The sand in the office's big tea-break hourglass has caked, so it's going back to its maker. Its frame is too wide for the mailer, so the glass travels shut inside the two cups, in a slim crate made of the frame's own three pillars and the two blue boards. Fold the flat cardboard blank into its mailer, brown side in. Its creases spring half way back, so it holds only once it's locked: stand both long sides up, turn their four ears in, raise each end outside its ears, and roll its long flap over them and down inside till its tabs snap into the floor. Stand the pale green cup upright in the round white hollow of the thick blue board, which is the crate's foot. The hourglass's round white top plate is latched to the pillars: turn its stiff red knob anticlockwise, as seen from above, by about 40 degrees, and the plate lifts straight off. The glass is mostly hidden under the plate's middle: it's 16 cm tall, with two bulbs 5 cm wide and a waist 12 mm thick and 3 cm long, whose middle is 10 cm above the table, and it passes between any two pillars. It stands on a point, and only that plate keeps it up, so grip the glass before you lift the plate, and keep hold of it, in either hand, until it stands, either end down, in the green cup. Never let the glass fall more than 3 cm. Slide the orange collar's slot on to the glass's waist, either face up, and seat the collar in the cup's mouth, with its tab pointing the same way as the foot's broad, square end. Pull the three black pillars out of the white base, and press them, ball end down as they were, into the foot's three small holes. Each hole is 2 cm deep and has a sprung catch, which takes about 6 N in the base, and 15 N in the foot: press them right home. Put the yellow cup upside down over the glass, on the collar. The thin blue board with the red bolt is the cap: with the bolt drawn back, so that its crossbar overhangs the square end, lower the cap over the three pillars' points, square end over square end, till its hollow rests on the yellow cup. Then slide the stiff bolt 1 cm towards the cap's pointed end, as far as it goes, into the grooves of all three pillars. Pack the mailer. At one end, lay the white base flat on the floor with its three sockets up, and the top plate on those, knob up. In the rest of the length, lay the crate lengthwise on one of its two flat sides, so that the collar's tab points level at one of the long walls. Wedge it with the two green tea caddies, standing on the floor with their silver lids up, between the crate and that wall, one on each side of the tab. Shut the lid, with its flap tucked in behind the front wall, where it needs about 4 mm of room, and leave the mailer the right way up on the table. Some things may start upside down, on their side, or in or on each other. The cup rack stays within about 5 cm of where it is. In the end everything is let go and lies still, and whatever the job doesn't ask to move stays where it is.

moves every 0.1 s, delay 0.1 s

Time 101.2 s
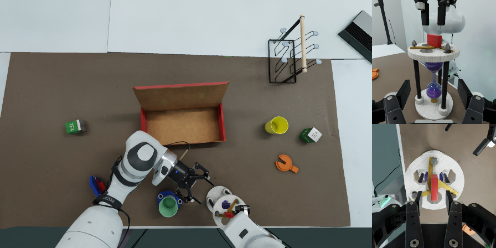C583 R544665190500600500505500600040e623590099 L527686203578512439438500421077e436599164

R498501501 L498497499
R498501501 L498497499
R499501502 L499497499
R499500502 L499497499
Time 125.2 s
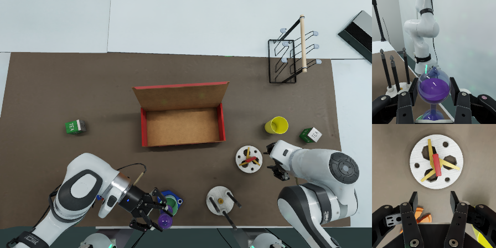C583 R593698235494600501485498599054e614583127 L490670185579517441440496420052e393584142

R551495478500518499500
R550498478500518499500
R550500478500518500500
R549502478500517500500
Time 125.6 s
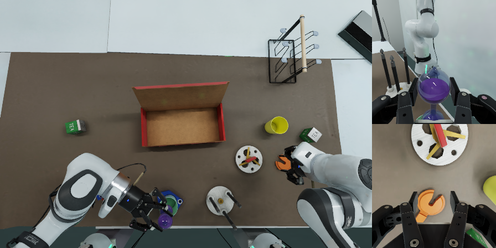C583 R608699231493600501503499600054e616583121 L490670185579517441440496420052e393584142

R548507479500517500500
R546512481501517500500
R543515483501517500500
R529511486501513499500
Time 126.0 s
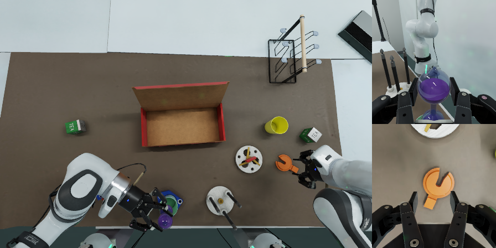C583 R622702227491600502521500598054e617584119 L490670185579517441440496420052e393584142

R523514488501512499500
R519516491501512499500
R518518492500513499500
R518519492500512498500
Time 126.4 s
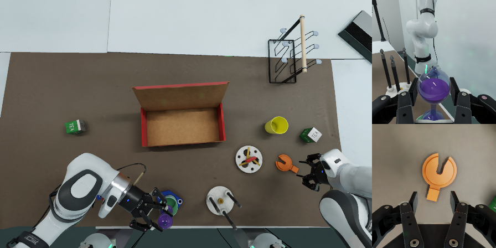C583 R628706225490599504533499595054e617584119 L490670185579517441440496420052e393584142

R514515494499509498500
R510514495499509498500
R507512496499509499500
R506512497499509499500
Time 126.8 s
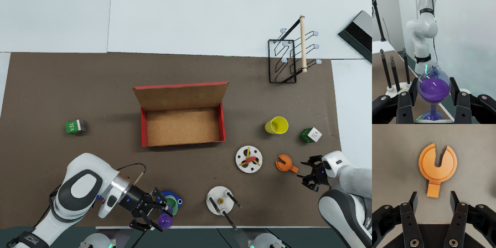C583 R631710224491599504541500591054e617584121 L490670185579517441440496420052e393584142

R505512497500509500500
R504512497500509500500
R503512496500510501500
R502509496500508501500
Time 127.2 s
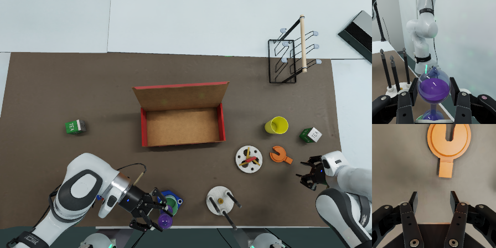C583 R632713224491599505548500588054e616583123 L490670185579517441440496420052e393584142

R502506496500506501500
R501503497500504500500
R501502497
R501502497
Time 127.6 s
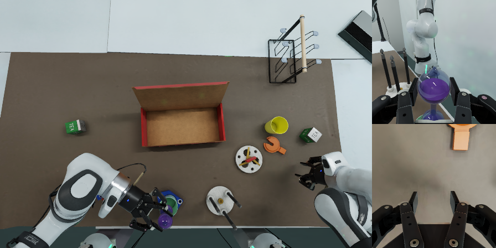C583 R632715224491599505551500586054e616583124 L490670185579517441440496420052e393584142

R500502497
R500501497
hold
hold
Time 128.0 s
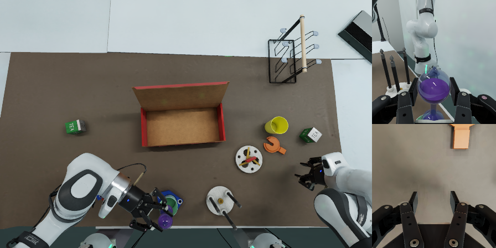C583 R632715223491599505552500585054e616583124 L490670185579517441440496420052e393584142

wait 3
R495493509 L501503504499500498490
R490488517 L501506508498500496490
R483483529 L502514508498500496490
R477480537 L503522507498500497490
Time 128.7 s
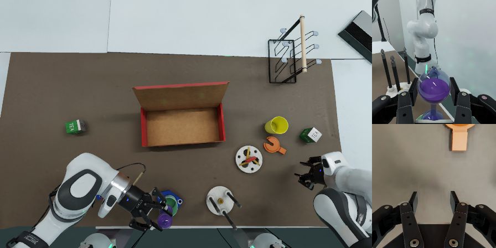C583 R631713226492599507553498585054e616583125 L489670186579516441441496420052e393584143

R477483534 L504526506498501498490
R476489536496499501500 L505530504
R476495539496499501500 L505533504
R479499536496499500500 L505529505
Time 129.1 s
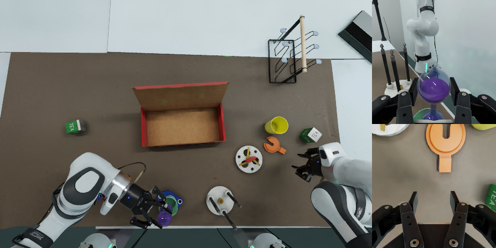C583 R624708236491599509552497585054e614583129 L489677186579516441441496420052e398584147

R482513530496499500500 L504528506
R486523524496500500500 L504526506
R490523517496500500500 L504520507
R495524513 L504517507
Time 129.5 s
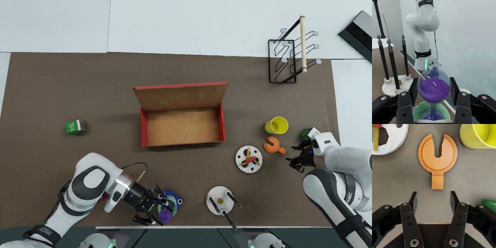C583 R620712242491599506553499585054e611583138 L489683185579516441441495419052e403585150

R496523510 L504514507
R497518509 L504511508
R497516508500497501500 L504509508
R496514507500497501500 L504508507
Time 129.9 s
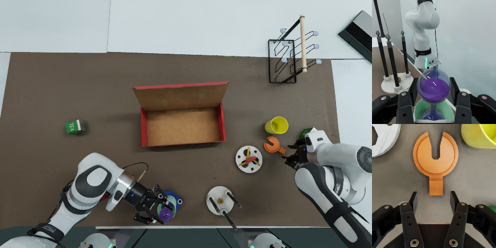C583 R620718243492600505554500584054e609584144 L489686186579516441441495419052e406586152

R496513507500497501500 L504508507
R495512506500497501500 L504507507
R495512506500497501500 L504507507
R495512506500497500500 L504507507
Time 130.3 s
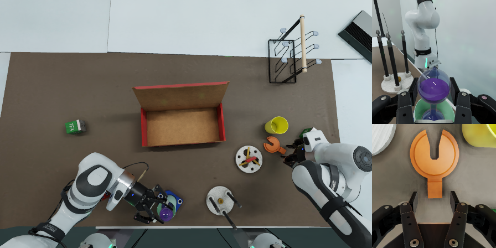C583 R620720243492600505554500584054e608584147 L489686186579516441441495419052e407586152

R495511505500497500500 L504506507
R495509505500497501500 L503508506
R494508504500497501500 L501509504
R495506504500497501500 L500509502
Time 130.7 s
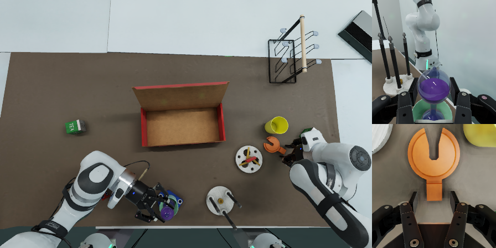C583 R620723243492600505554500584054e607585149 L491686187579514440440497420052e409587154

R495504505500497501500 L499506501
R494504505500497501500
R494503505500497501500 L499498499
R494503505500497501500 L499496499
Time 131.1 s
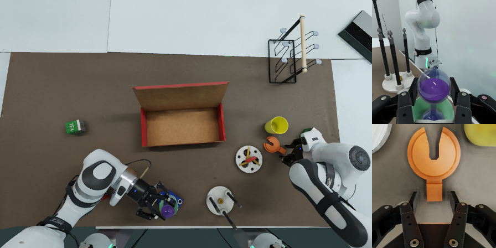C583 R620723243492600505554500584054e606585150 L491689188579514440440496420052e412588156

R496503505 L499496499
R498502504500498500460 L499496499
R500501504500499500460 L499496499
R501500502500500500460 L499496499
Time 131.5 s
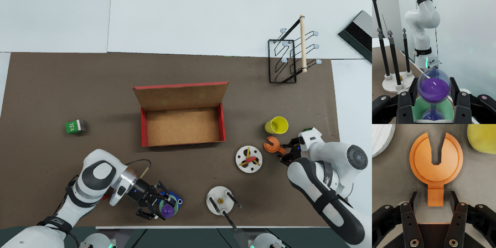C583 R619724244491599505552500586037e606585151 L491689188579514440440496420052e412588156

R501500500500500500463 L499496499
R501501497499500500476 L499496499
R501501497499500500476 L499496498
R501501497499500500476 L499496498
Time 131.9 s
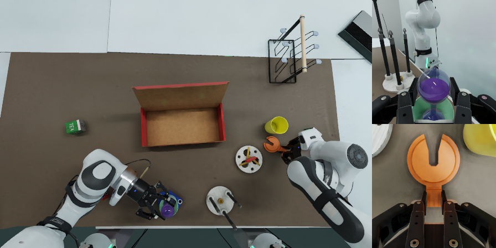C583 R619723245491599506552500586024e606585151 L490688188579514440440496420052e412588156

R501501497 L499497498
R501501497 L499499497
R501501497 L499501497
R501501497 L499502497
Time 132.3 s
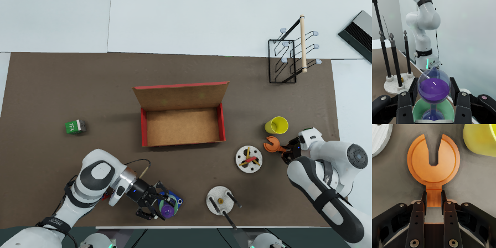C583 R619723245491599506552500586024e606585151 L490687188579513440440497420052e411587155

R500501497 L499502498
R500501497
R500501497
R500501497
R500501498
R500501498
R500501498
R500501498
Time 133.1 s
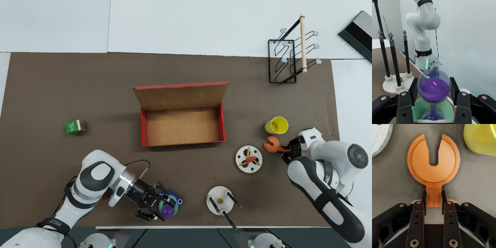C583 R619723245491599505552500586024e606585151 L490687187579513440440496420052e411587155

R500501498
R500501498
R500501498
R500501498
R500501498
R500495495
R501489493
R501480489
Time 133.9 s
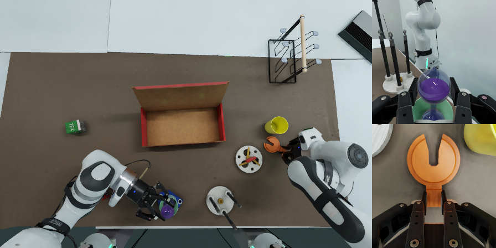C583 R619723244491600504551501586024e606585150 L490688187579514440440496420052e411587155

R501471486
R498449487
R495429490504502501490
R491414489506503502490
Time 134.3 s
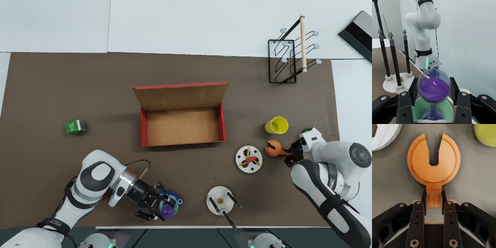C583 R620718240493600499550505586024e609584144 L490688187579514440440496420052e411587155

R492428493507503502490
R491427492507503501490
R487429487506502500490
R482426483505502499490
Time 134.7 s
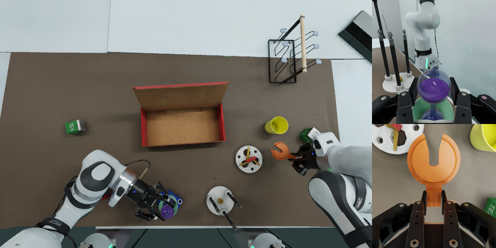C583 R617699236490599500550505586024e614583127 L490688187579514440440496420052e411587155

R477422479506503498490
R474421475506503498490
R470426470506503498490
R468431467507503498490
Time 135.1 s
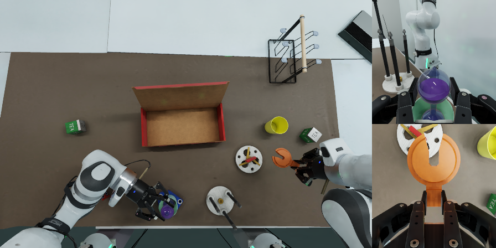C583 R607681228489599499550506586024e617585113 L490688187579514440440496420052e411587155

R465438465507503498490
R462443463507504498490
R462454465506504499490
R461462467506504500490
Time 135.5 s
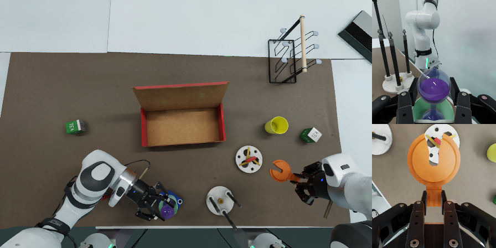C583 R596666218492600500550504586024e619589100 L490688187579514440440496420052e411587155

R461469469506503501490
R461474470506503501490
R460477469506503501490
R460479469506504502490
